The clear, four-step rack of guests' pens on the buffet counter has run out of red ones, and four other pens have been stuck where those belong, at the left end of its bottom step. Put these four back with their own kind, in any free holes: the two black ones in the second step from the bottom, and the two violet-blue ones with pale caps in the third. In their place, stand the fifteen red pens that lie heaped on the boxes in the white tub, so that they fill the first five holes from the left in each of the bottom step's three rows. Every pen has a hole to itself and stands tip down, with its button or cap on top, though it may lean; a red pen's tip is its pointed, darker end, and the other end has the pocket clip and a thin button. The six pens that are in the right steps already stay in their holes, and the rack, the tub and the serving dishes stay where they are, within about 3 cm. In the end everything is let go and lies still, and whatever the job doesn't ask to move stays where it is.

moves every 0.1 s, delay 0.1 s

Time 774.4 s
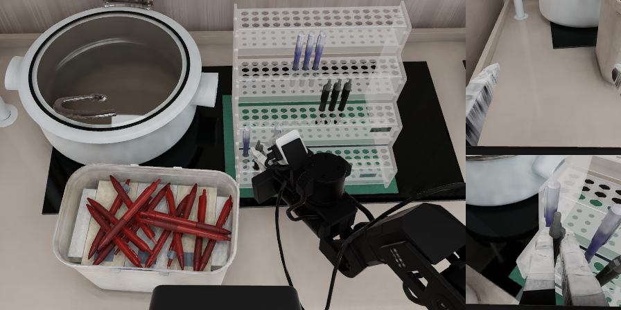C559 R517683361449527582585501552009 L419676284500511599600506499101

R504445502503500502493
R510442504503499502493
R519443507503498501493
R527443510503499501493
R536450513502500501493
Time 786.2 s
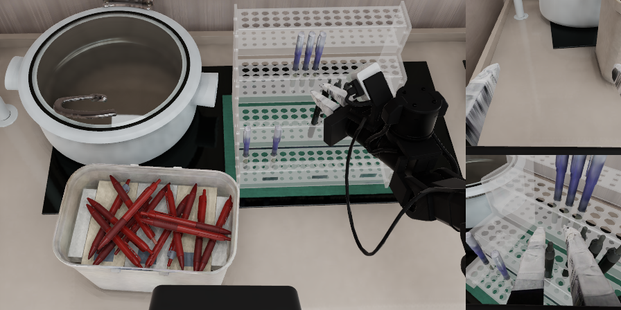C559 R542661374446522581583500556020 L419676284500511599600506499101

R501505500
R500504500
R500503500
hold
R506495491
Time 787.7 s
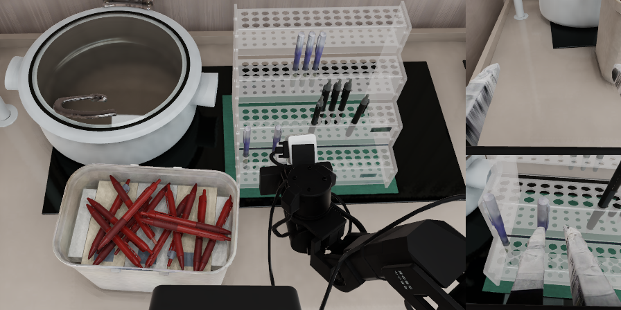C559 R529680360494526596600499506020 L419676284500511599600506499101

R494499501
R498496501
R499496501
R499496500
R499496500
R499497500
R499497500
R499498500
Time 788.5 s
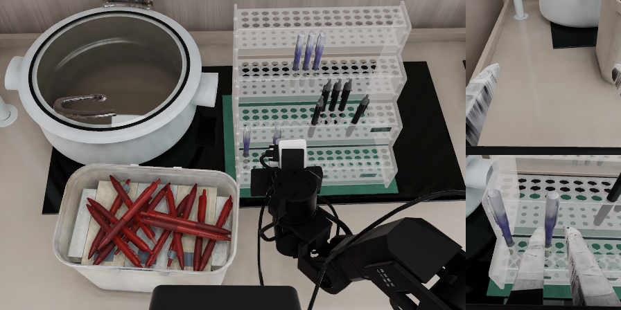C559 R528681360497525597600500503020 L419676284500511599600506499101

hold
hold
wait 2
R499507507
R499514514
R499515518
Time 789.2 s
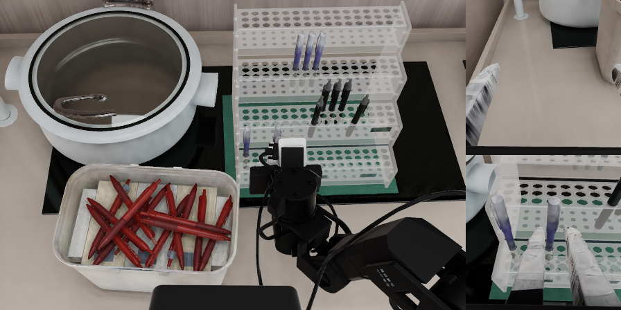C559 R527680361497524597600501503020 L419676284500511599600506499101

R501514519
R501506514
R501503508
R501503503499500500480
R501502502499500500480
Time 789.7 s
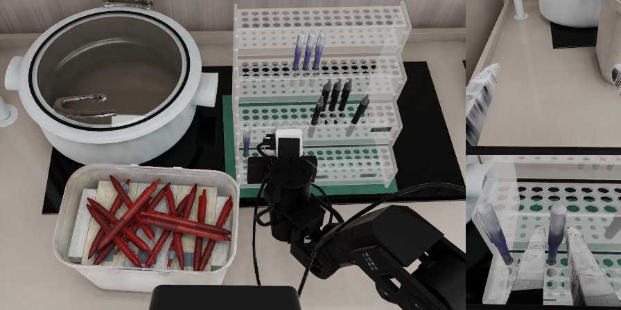C559 R527684367497523597600502502015 L419676284500511599600506499101

R501502501499500499492
R501503501500500499492
R501503501500500499492
R501503500
R501502500
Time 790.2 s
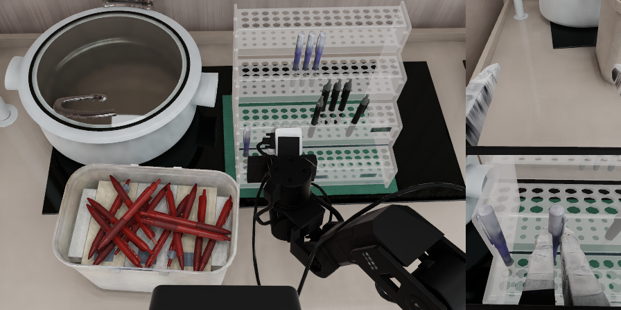C559 R527684367497524597600502502009 L419676284500511599600506499101

hold
R501500500
R501490500
R501481500
R501467500
R500452500
R504441500501494502492
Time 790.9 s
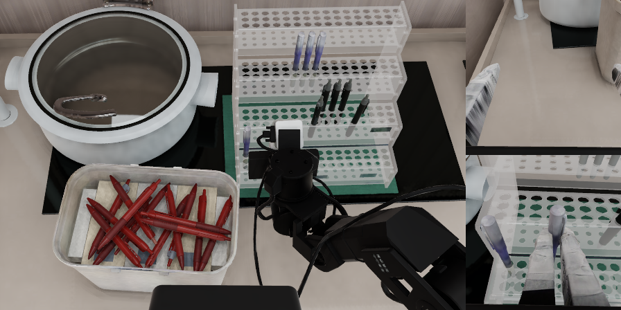C559 R527681367497526596600500503009 L419676284500511599600506499101

R510438500501488502492
R520435500501482502492
R525436500501478501492
R529436499502478501492
R530435499503480502492
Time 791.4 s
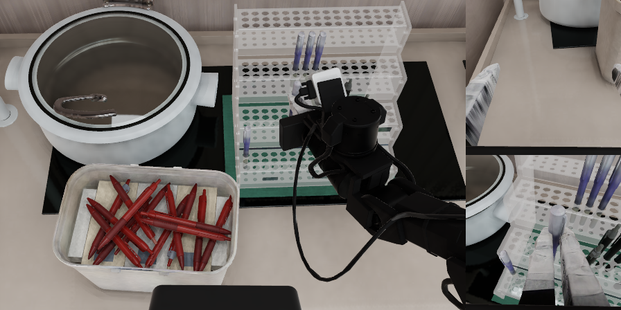C559 R532652367467528590594501534009 L419676284500511599600506499101

R530444511503484501492
R531452522503488501492
R530472540503494501492
R529491553
R521506546
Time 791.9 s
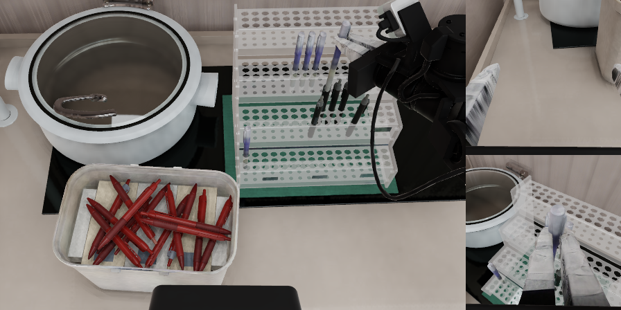C559 R546631376446524581583501556009 L419676284500511599600506499101

R514510533
R505504515
R501495504
R499492498
R498494498
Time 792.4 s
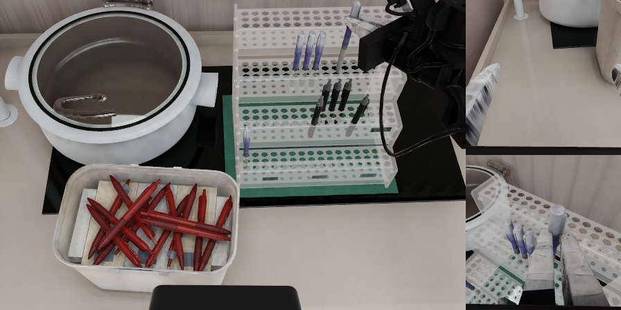C559 R552636388447525581584501555009 L419676284500511599600506499101

R498495498
R498495498
R499496498
R499497499
hold
hold
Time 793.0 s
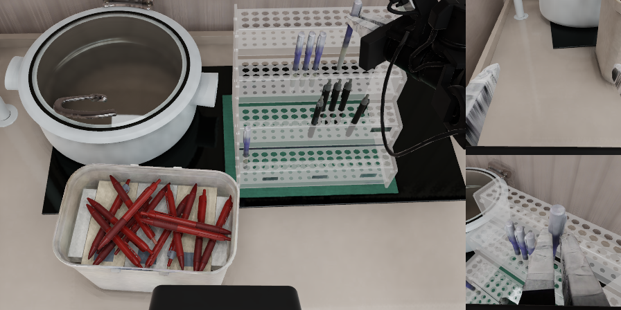C559 R552634387447524581584501555009 L419676284500511599600506499101

hold
hold
R499501498 L503487502495502497469
R499501496 L506473505491505495469
R499504497 L512455514485508493481
R500506498 L516451522479510492500
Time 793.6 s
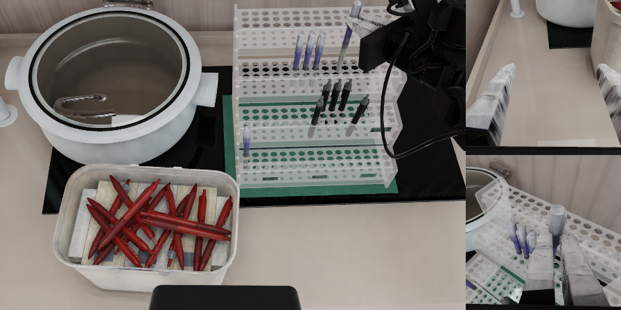C559 R551634386447524581584501555009 L420670284503517598600501497072

R500510499 L520453532476509494500
R500511500 L525458539475511495500
R500512500 L524466547474506497500
R500514499 L529471553474506498500
R500516500 L549481554474514499500
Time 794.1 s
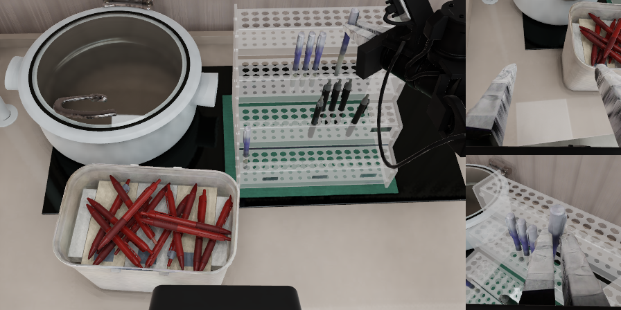C559 R551638386447524581584501555009 L426649295514542590599489490071

R500516501 L554488557474512501500
R500516501 L558498555475510503500
R500517502 L562506554475510504500
R500514501 L567517549476510506500
R500509501 L569525544477508507500
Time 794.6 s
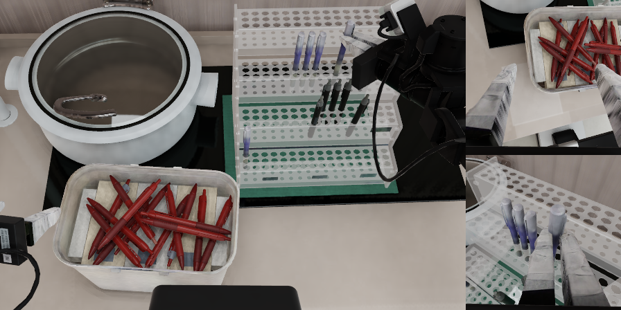C559 R551644387447524581584501555009 L447640314527569568596483480071

R500505500499500499514 L570534536479508509500
R500502500499500499513 L571540529480508509500
R500502500499500500510 L559539520484507508500
L546536513488506508500
R505496490 L526524506493504505500
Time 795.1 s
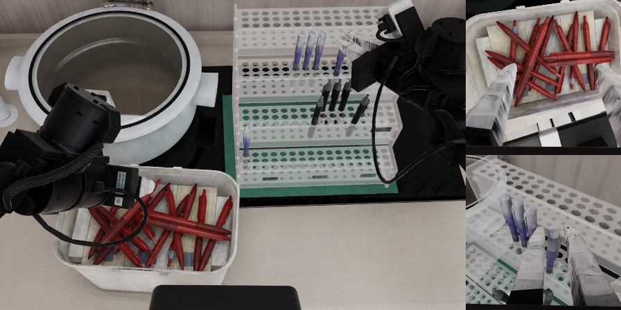C559 R551645387447524581583500555020 L472650326524586545596486475071

R511490481 L513512503497502502500
R500495469 L504504501
R487502462
R471522462
R464532466
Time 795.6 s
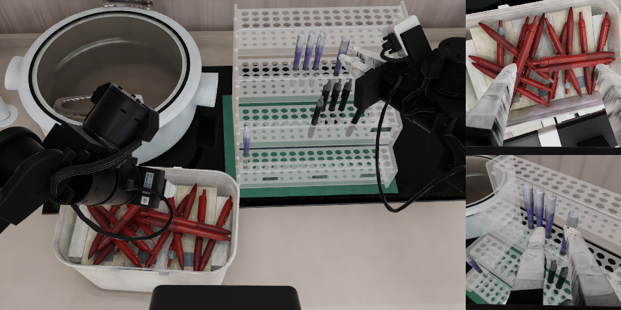C559 R551643377447523582584499554020 L477654327522588541596488473071

R464542474497500500500
R464544478
R465544482
R465547483498500500500
R465549484
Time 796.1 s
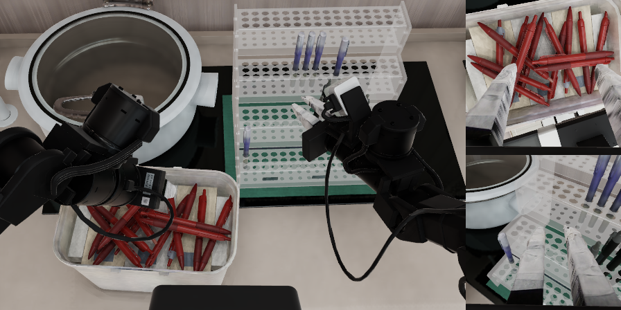C559 R532661366448523582585500553020 L477654327523588541596488473071

R464548484499500500500
R472539487
R478531489498500500500
R490516494
R497505498
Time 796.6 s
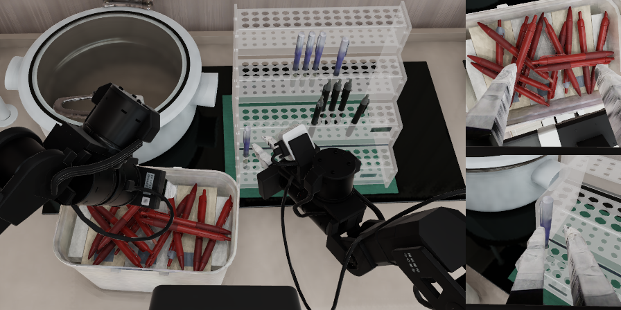C559 R518679360449525582585500553020 L477654327523588541596488473071

hold
hold
hold
R497507506 L495504500501506502475
R492515511 L490508501503512503475
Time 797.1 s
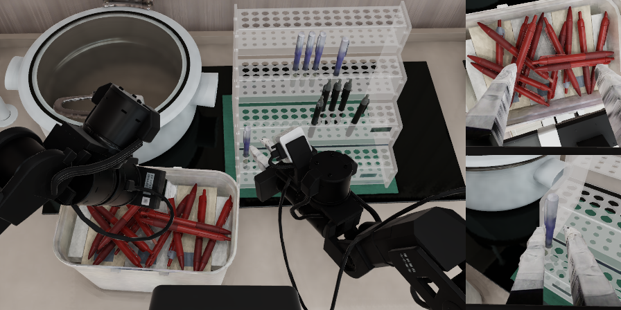C559 R518680360449524582585501553020 L477654327523588541595489471066

R490516515 L481512501505518505486
R490512516 L473511502507521505500
R493503512500501500495 L475507501506515503500
R496500507500501500495 L479503501505509502500
R498499503500500500481 L487500501503504501500
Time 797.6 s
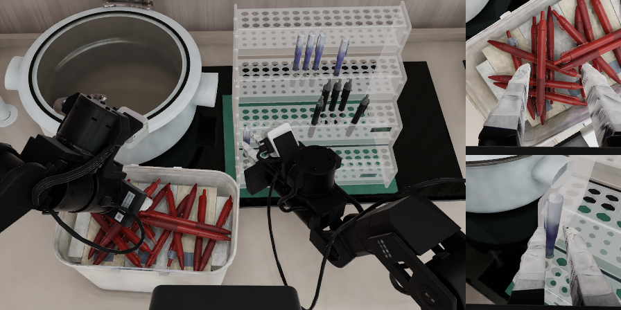C559 R514685366450525583585501552018 L471661328529587539581499442047

R499498501501500501484 L492498501
R499499501501500500492 L497498501
R499500500500500500492 L498499501
R499500500500500500492 L498499501
L498499501
L498499500
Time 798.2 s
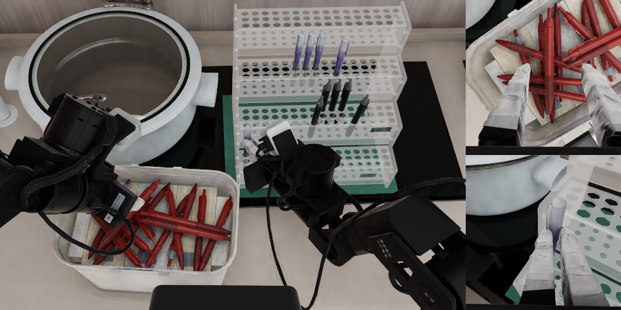C559 R514685366450524583586501552009 L469661328529587540580501440047

R500499500
hold
R500488500
R500479501
R500464500
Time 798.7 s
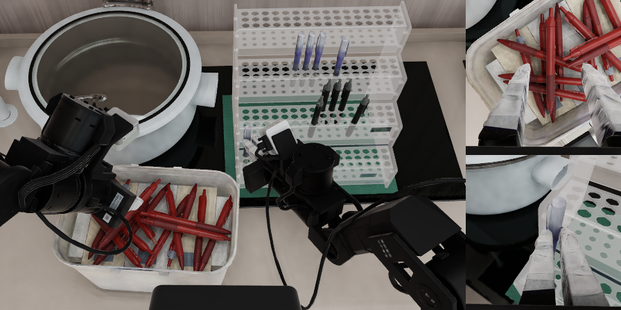C559 R514684366450526582585501552009 L469660328529587541580501440047

R500453501
R509445501502499501492
R518444500
R531445501501499501492
R538446502
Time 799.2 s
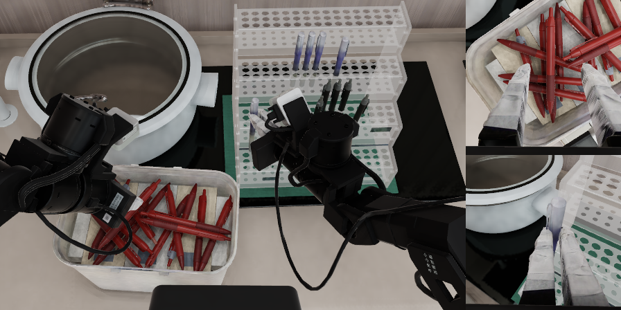C559 R516666366449526582585501553009 L469660328529587541580501440047

R542447503501500501492
R542447502
R542448502501500500492
R542448503
R544462518
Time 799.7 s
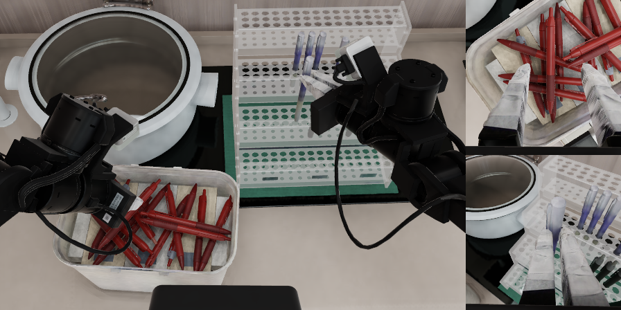C559 R536640366446526580583502556009 L469660328529587541580501440047

R545476533
R545493545
R543504550
R534508539
R525509528
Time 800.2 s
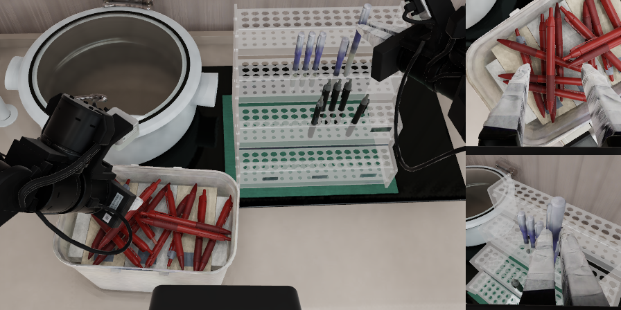C559 R556632382446525581583502555009 L469660328529587541580501440047

R512506513
R505500504
R502497499
R501498499
R501498499
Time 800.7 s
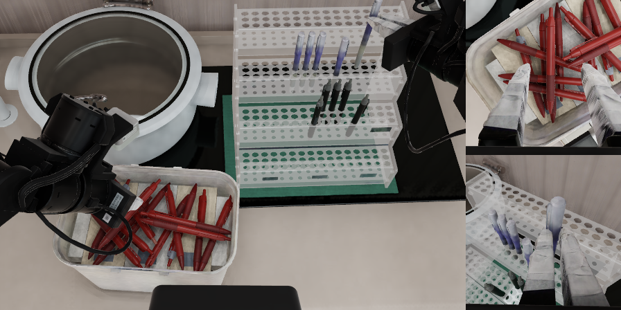C559 R560635387447525581584502555009 L469660328529587541580501440047

R501498499
R501498499
hold
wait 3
R502501497501500499492 L498508499493501502476
R502502495 L497515497486501504476
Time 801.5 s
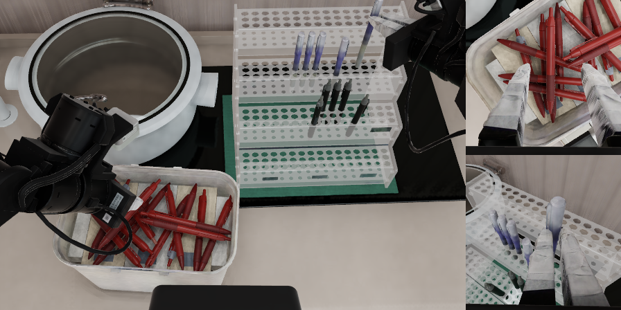C559 R560634387447525581584501555009 L468661328529587539580500440042

R502505496 L495525498479501507486
R501508499 L494534498473501508500
R500512500 L497536502478500506500
R500513500 L500535506486499504500
R500514500 L502530503492500503500
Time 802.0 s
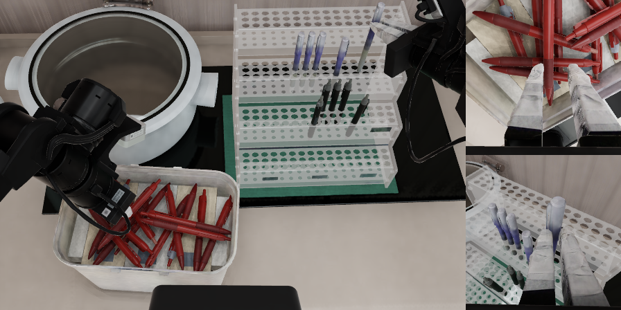C559 R561636385447525581584500555009 L466670326523597511579488440023

R500514500 L503524501496500502500
R499517501 L502515500
R499517502 L501508499
R499518502 L501503499500500500492
R499518502 L501500500500500500492
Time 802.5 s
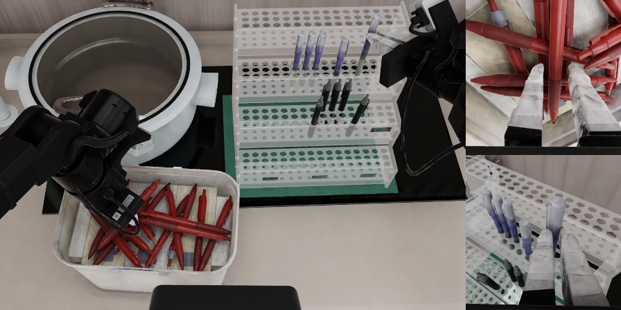C559 R561642386447524581584500555009 L467678327520598506580487441022

R499514501 L501500499500500500480
R499510501 L501500499500500500483
R499506501500499500514 L501500499500501500492
R499504501500499500513 L500500500500500500492
R499504501500500500510 L500500500500500500492
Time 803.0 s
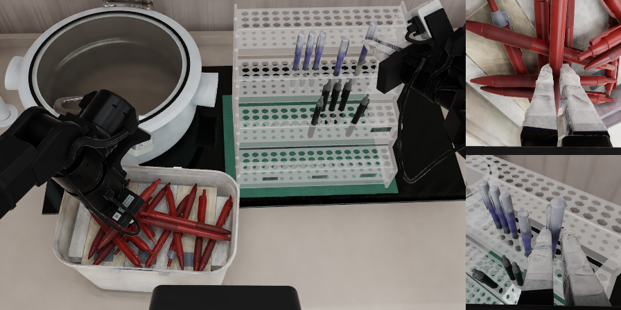C559 R560645386446524581583500555015 L467678327521598506580487441008

R500504501
R500504501
R500504500
R500504500 L500490500
R500503501 L500480500
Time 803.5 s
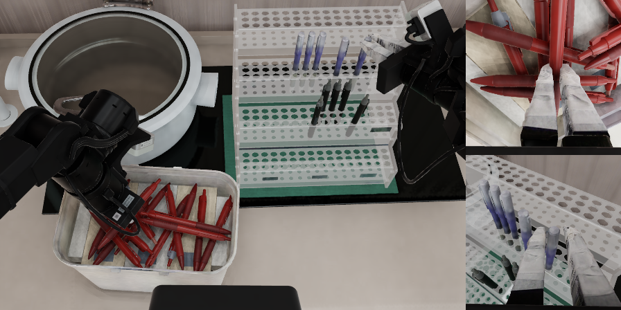C559 R560645386446524581583500555020 L467678326520598506580487441008

R505494490 L501478502503500499492
R511486479499500501500 L502482503503500498492
R500481465494498505514 L509483502506501497492
R485478456491496509514 L516480503510502496492
R470484452487494511508 L533477503517505493492
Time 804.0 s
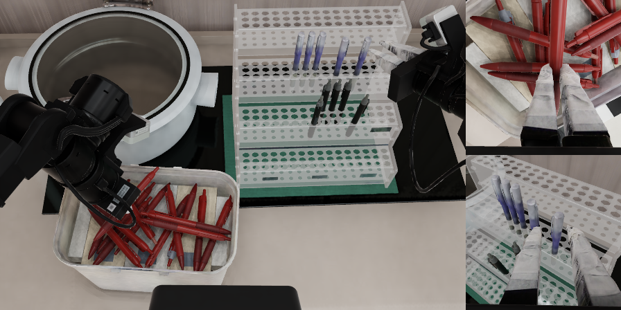C559 R563643380446525580583504555026 L467669327522597510580487441008

R464489451484493512500 L546473502522506491492
R462490451483493511500 L553472498522506488492
R463489451483492511500 L554472496521505487492
R463488451483492510500 L553473497520503485492
R463489451483491510500 L553473497519502483492
